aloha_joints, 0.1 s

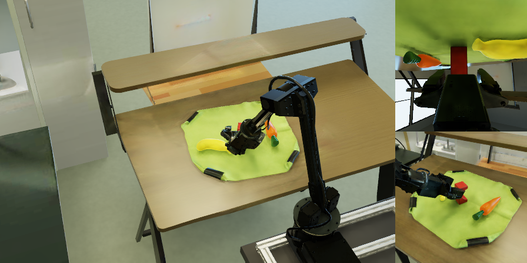R joints 21 20 43 -111 41 -28, 347 22 57, 73 -39 -56, 47 88 1, 56. Camera -570 476 1002, 69 -25 -68, -34 -94 0
[0.368, 0.348, 0.753, -1.939, 0.708, -0.492, 0.99]

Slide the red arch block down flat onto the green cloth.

[0.344, 0.380, 0.729, -1.963, 0.700, -0.475, 1.00]
